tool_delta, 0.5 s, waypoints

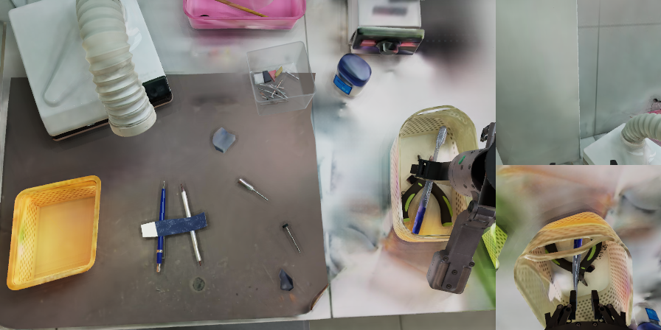R 320 778 201, 7 97 23, -97 1 23, 20. L -366 617 291, 19 29 94, 98 0 -20, 71. Camera 856, 6 96 26, 100 -6 0

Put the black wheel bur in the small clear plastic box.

R518551454496507475501
